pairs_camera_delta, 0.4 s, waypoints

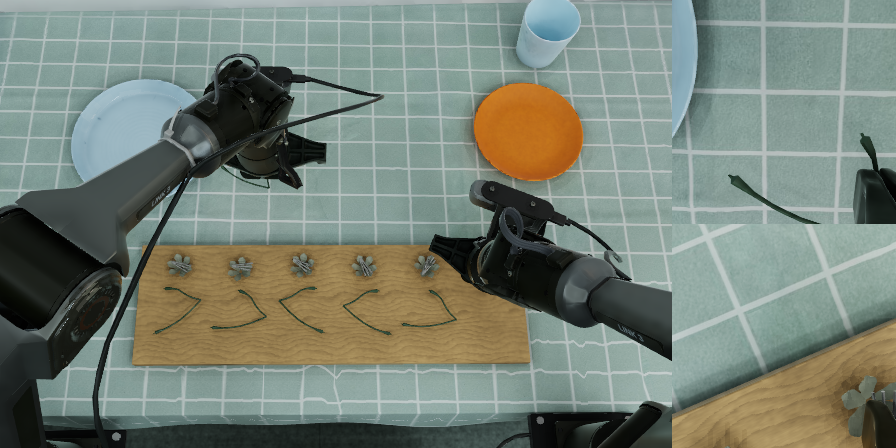R 184 48 842, 12 2 99, 92 37 -12, 5. L -85 -69 849, -2 20 98, 100 3 1, 1. Camera 847, 2 -34 -94

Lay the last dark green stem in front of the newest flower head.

R: position x=+0 y=+0 z=+1 rotation rx=-0.3 ry=+0.1 rz=+0.1 grip=+13 | L: position x=+0 y=+0 z=+0 rotation rx=-0.2 ry=+0.5 rz=+0.2 grip=-1
